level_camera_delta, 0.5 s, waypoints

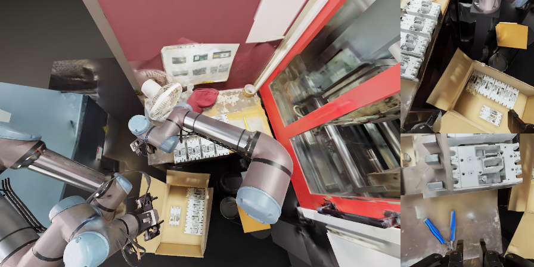R -188 827 209, 1 100 -1, 5 -1 -100, 23. L -118 682 -106, 34 93 13, 35 0 -94, 88. Camera 974, 8 94 33, 100 -8 0

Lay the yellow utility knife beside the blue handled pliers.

R507457483500500500499 L500500500
